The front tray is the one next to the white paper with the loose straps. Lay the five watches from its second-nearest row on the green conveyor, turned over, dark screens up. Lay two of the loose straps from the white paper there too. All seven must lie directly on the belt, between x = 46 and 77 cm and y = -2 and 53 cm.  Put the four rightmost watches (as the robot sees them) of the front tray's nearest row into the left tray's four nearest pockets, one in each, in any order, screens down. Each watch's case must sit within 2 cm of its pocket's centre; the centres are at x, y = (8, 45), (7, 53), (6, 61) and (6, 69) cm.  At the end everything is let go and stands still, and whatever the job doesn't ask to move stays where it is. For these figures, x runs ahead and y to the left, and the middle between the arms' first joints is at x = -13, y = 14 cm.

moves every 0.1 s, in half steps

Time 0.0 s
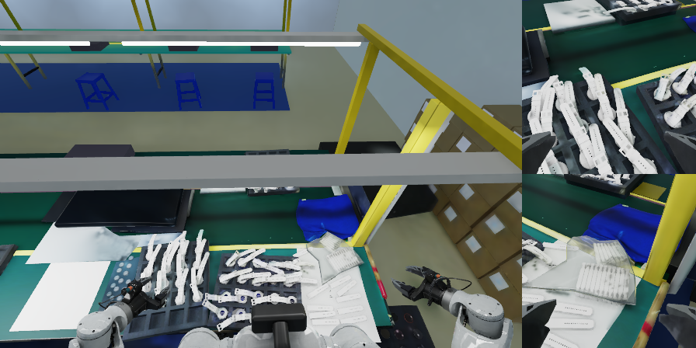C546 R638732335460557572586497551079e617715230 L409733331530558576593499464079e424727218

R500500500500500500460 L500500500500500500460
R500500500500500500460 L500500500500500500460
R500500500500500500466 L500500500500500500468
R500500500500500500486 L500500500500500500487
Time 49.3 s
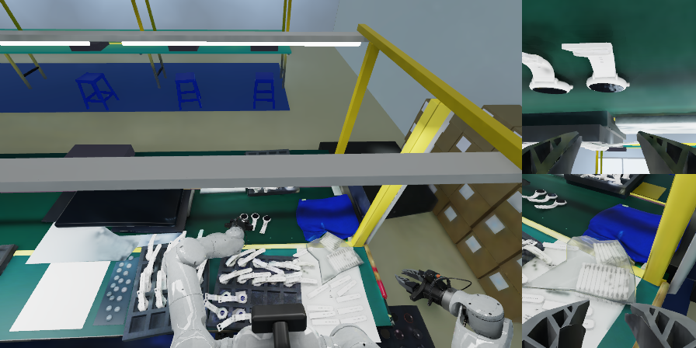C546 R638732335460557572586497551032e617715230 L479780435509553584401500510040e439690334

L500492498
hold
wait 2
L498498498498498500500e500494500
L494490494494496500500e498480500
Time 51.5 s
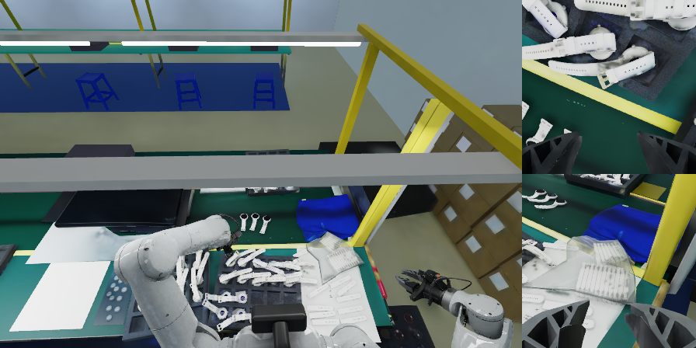C546 R638732335460557572586497551032e617715230 L468755380508595530409519464040e435638309

hold
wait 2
L499508490496498498500e498502500
L492528465487492491500e496506504
L487554431473484484500e491512507
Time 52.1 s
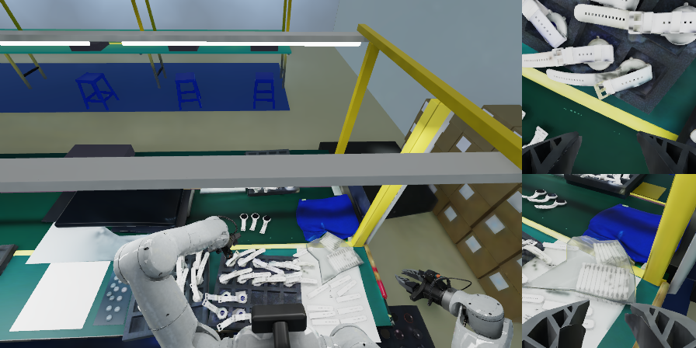C546 R638732335460557572586497551032e617715230 L468758375512596524411521459040e434639309

L481576398459474479500e489518513
L482582377452464473500e489522517
L485576367448456466500e487526517
L489564369448448462500e485528517
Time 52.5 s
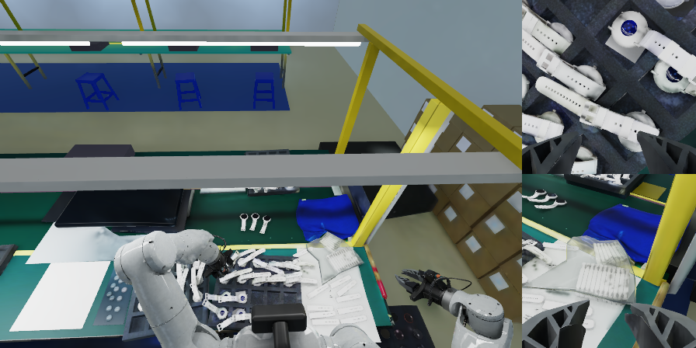C546 R638732335460557572586497551032e617715230 L466772352531595498432521430040e432643312

L494550381452440463500e483530517
L493538401458436465500e483530515
L489528423464434470500e485528513
L482520447470434474500e485528513
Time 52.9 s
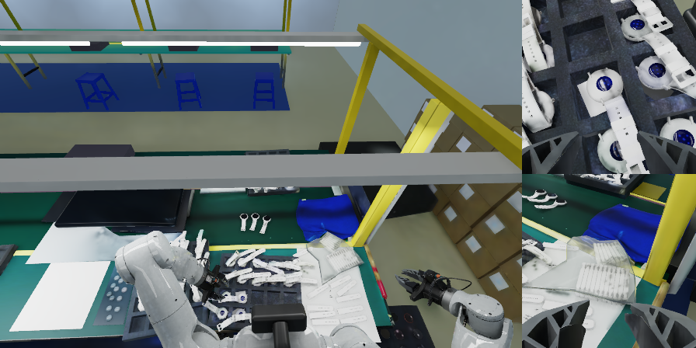C546 R638732335460557572586497551032e617715230 L466778335557582494476510404040e429649315

L476516464477438480500e487524511
L471516478483448487500e489520507
L473512484489462491500e492516505
L481508491494476496500e496510504
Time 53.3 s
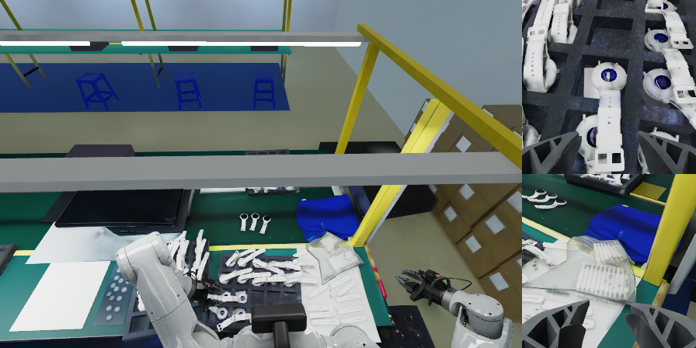C546 R638732335460557572586497551032e617715230 L462780332565576506507501400040e427652316

L492504493496490498500e498504502
L498502496
hold
hold
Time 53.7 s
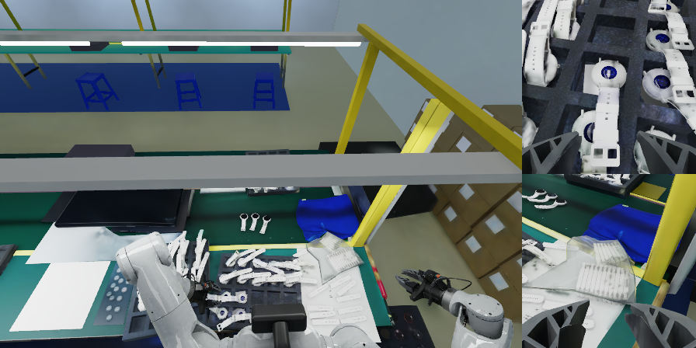C546 R638732335460557572586497551032e617715230 L461781331565575507512500401040e426653317

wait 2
L506510502500502500494
L514520505500504500494
L514514505e476512492
L514514503500504500500e471514488
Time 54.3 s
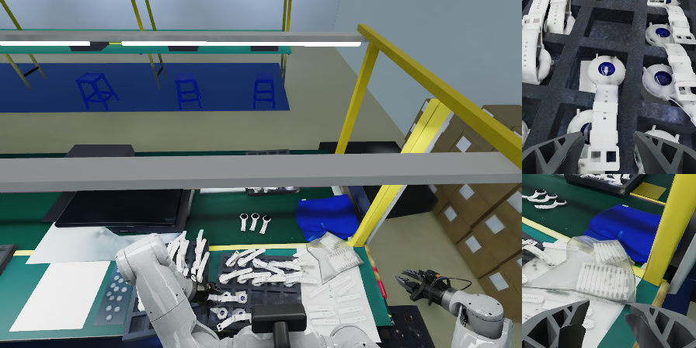C546 R638732335460557572586497551032e617715230 L462784331565576506510499400035e425655317

L519514509502504498500
L516512505
L514514503
L518518503500502500500
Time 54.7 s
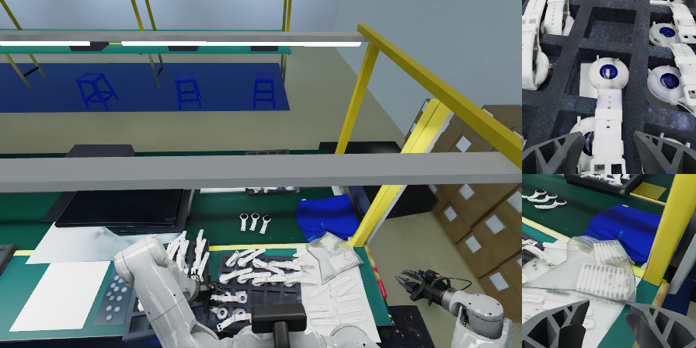C546 R638732335460557572586497551032e617715230 L464786332565575505508500400035e423658317

L514514501e488514499
L512510501e486510495
L512508505
L510506503
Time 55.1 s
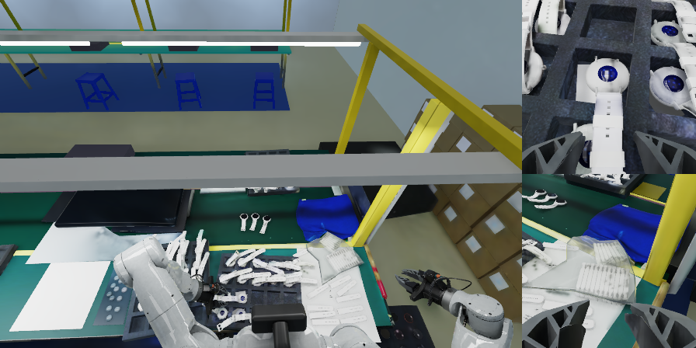C546 R638732335460557572586497551032e617715230 L467789332566575505508499400035e421661318

L506506502
L504502502502502500465
L504500502502502500465
L504500502500500500479
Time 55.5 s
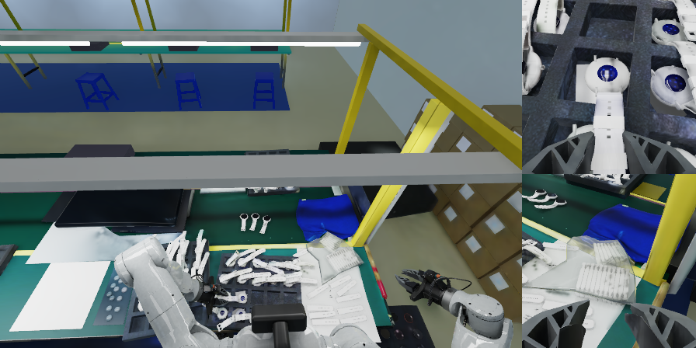C546 R638732335460557572586497551032e617715230 L467790332565575505507500400019e421661318

L504500502500500500482
L502500500500500500482
L502500500500502500482
L502488500
L502476500
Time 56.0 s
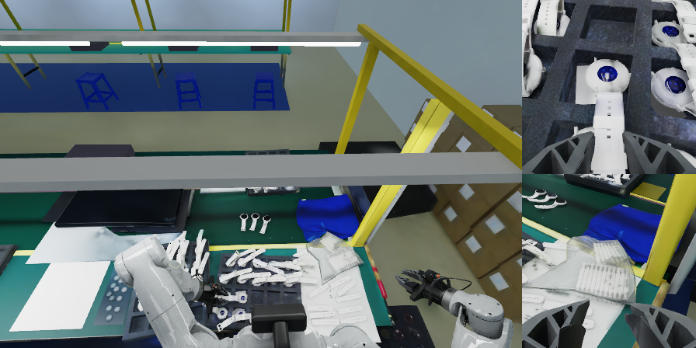C546 R638732335460557572586497551032e617715230 L467788332565575504507500400019e422660318

L500468500
L500470500
L500470500
L500470498
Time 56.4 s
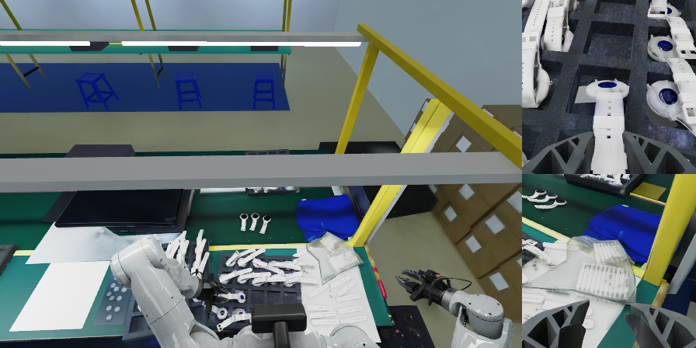C546 R638732335460557572586497551032e617715230 L468782333565575504507500400019e423655315

L500470498
L500470500
L500480500
L500492500
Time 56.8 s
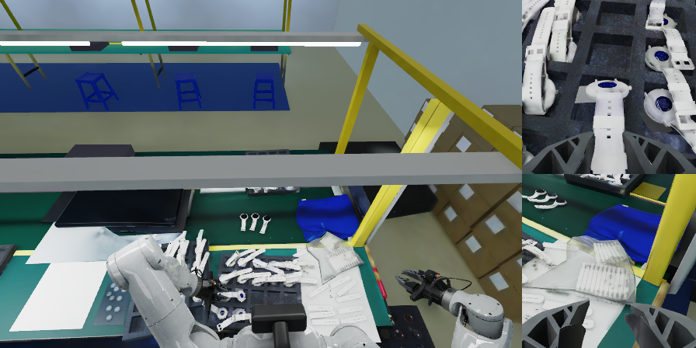C546 R638732335460557572586497551032e617715230 L468778333565575504507500400019e424650313

hold
hold
L502492506504508504490e510490501
L502476526513534513490e536470502
L504454556522564528490e570446503
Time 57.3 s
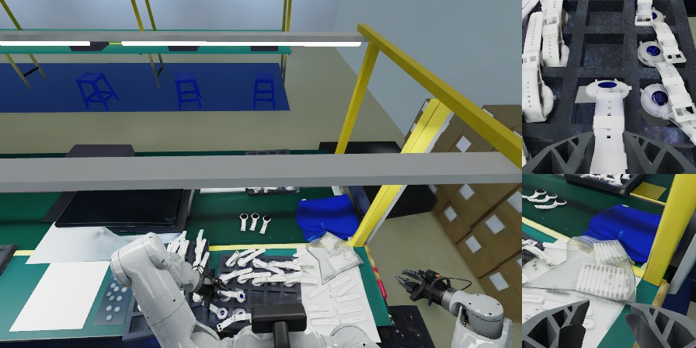C546 R638732335460557572586497551032e617715230 L468776333563578500496502400019e426648313

L500432590531584542490e601428495
L495412612538594557490e619422482
L492400622540592565490e626428470
L500394618536580563490e619444464
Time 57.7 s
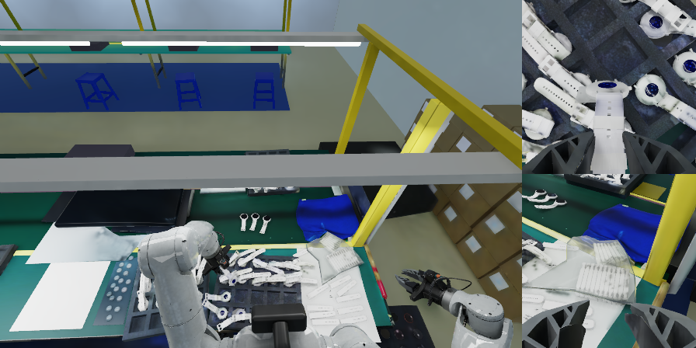C546 R638732335460557572586497551032e617715230 L465759354518598491430506429019e451633310

L507404601530560554490e597462464
L510432567522536536490e562478474
L508468531509516513490e525490488
L503492508
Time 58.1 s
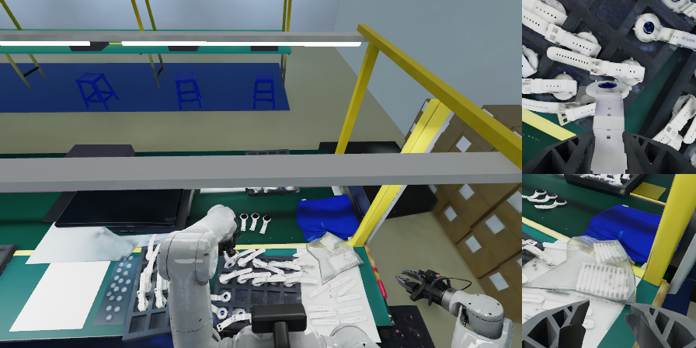C546 R638732335460557572586497551032e617715230 L466748365496600501415497447019e463629306

hold
hold
hold
L497504514504500502490e500504506
L493512546510504505490e499514520
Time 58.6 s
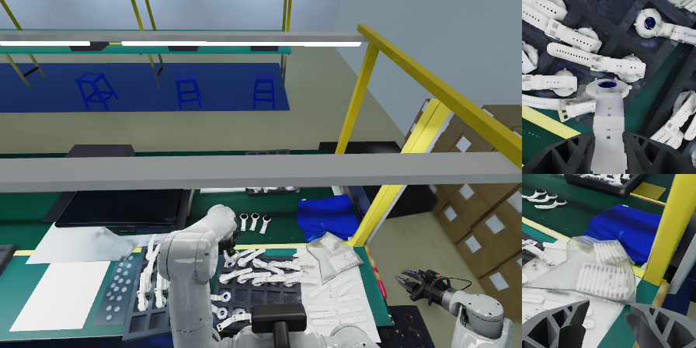C546 R638732335460557572586497551032e617715230 L465748368495600503415498448019e462630307

L490524586520508507490e495530542
L489536628529512510490e492548560
L492546656535516510490e487566573
L494552678541518511490e487584579
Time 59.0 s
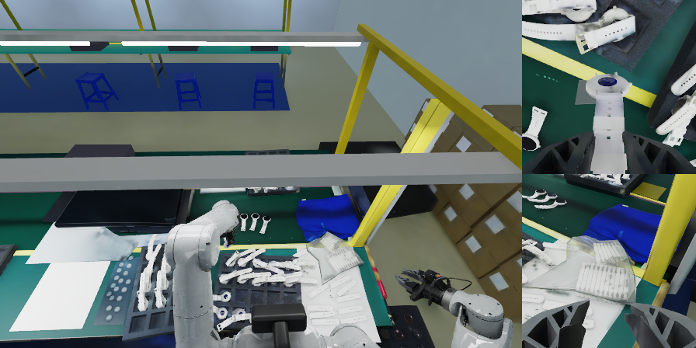C546 R638732335460557572586497551032e617715230 L462755395488596527410501457019e461640318

L497556688547520511490e485600579
L502556687549522509490e485614575
L504554675552524507490e484622565
L503548659551526509490e484626553
